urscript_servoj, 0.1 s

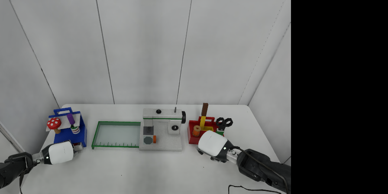R joints -48 -74 70 -26 -37 8 16, 412 -252 119, 0 0 -100, 59 81 0, 32, tips -60 126 174, -54 181 166, -41 122 106, -59 127 97, -85 124 93. L joints -43 63 -84 37 76 -5 57, 481 389 26, 63 14 -77, 20 -98 -1, 20, tips -6 132 184, -6 172 179, 5 124 115, 24 130 113, 45 130 116. Camera 9 5 828, 74 1 -67, 0 -100 -1
servoj([-0.8455, -1.2893, 1.2265, -0.4621, -0.6413, 0.1388, 0.2777]) # right
rq_move(170) # right
set_thumb([-0.060, 0.126, 0.174]) # right
set_index([-0.054, 0.181, 0.166]) # right
set_middle([-0.041, 0.122, 0.106]) # right
set_ring([-0.059, 0.127, 0.097]) # right
set_little([-0.085, 0.124, 0.093]) # right
servoj([-0.7477, 1.1065, -1.4603, 0.6488, 1.3301, -0.0796, 0.9904]) # left
rq_move(202) # left
set_thumb([-0.006, 0.132, 0.184]) # left
set_index([-0.006, 0.172, 0.179]) # left
set_middle([0.005, 0.124, 0.115]) # left
set_ring([0.024, 0.130, 0.113]) # left
set_little([0.045, 0.130, 0.116]) # left

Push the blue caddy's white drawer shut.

rq_move(160) # right
set_index([-0.054, 0.180, 0.166]) # right
set_ring([-0.058, 0.127, 0.097]) # right
servoj([-0.7576, 1.0783, -1.4567, 0.7090, 1.3266, -0.0946, 1.0186]) # left
rq_move(225) # left
